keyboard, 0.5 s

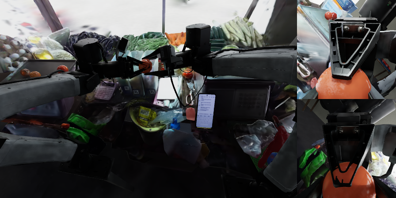R -26 279 382, -99 10 -7, -12 -68 72, 51. L -33 282 382, 98 9 15, 17 -71 -68, 40. Camera 651, -6 77 64, 100 7 0

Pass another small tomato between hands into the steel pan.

R> w1 x5 L> x3
